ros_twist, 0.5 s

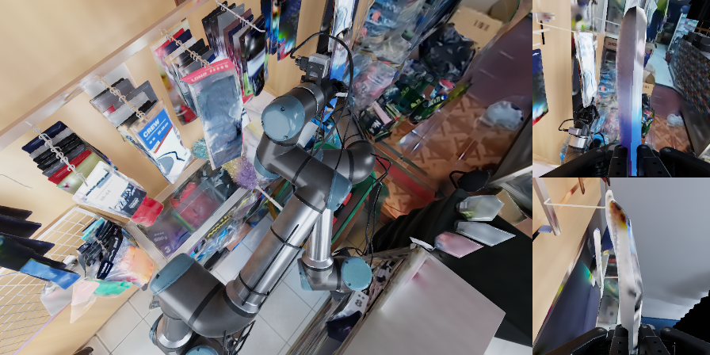R 808 -706 405, 30 -68 67, -94 -33 9, 8. L 492 -400 671, 39 -78 -49, -83 -53 18, 7. Camera 139 -9 1252, 31 -16 -94, -47 -88 0

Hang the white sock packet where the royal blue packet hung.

right_twist: {linear: {x: -0.010, y: -0.003, z: 0.001}, angular: {x: 0.00, y: 0.00, z: 0.00}}
right_gripper: {position: 0.000}
left_twist: {linear: {x: 0.000, y: 0.000, z: 0.000}, angular: {x: 0.00, y: 0.00, z: 0.00}}
left_gripper: {position: 0.000}
